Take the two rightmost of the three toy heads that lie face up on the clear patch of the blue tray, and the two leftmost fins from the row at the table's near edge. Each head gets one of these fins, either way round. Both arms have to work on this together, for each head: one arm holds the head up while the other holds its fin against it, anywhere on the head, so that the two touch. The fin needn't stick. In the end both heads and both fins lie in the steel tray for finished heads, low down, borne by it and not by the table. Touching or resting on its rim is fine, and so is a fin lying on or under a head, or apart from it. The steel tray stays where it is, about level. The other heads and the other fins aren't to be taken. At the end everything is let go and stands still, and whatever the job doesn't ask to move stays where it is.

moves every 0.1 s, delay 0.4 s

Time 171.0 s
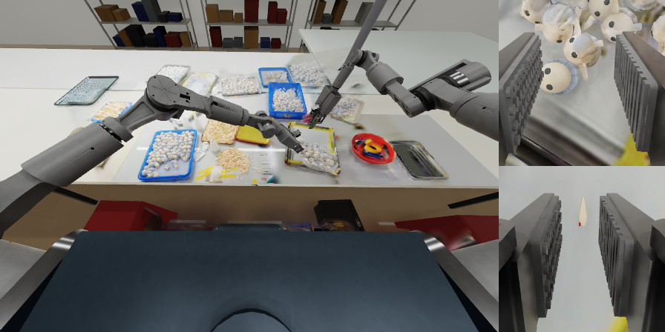C557 R583635406486599498485500599016e612555338 L562636367567570522533498406034e449542324 E500557

R499501500493550499500
R499500500493549499500
R500501500493549499500
R499501500493549499500
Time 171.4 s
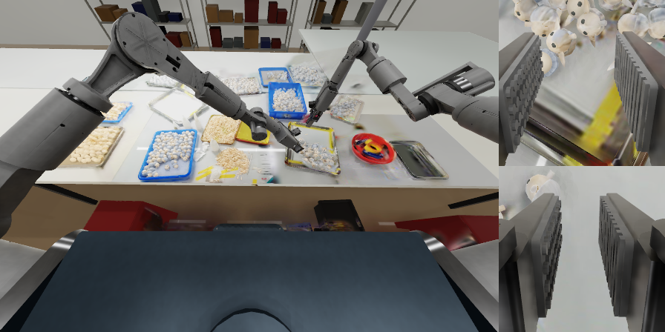C557 R583631401486599498529506596016e621559336 L563631361566571523532501405034e459523320 E500557

R499501500493549499500
R499501500493549499500
R499500500493549499500
R499500500497527500500
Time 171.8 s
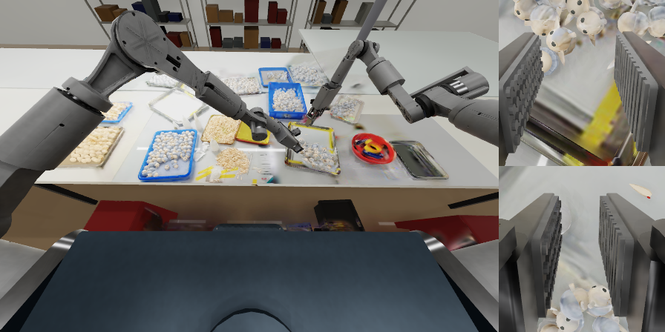C557 R584631401486599498588513546016e620561335 L563631361566571523532501405034e460523319 E500557

R499501500500504500500
hold
hold
hold
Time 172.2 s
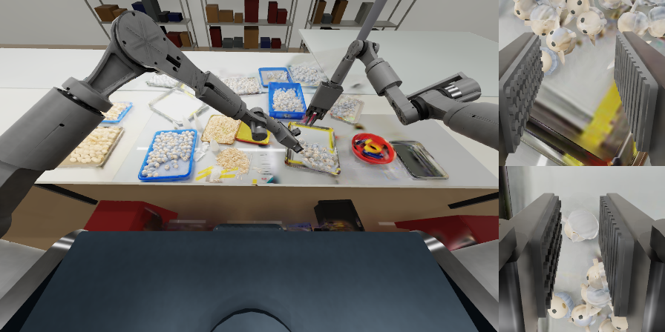C557 R583631401486599498597513478016e619563335 L563631361566571523532501405034e460522319 E500557

hold
L482487499
L464473499
L457466502
L458466502
L476480502
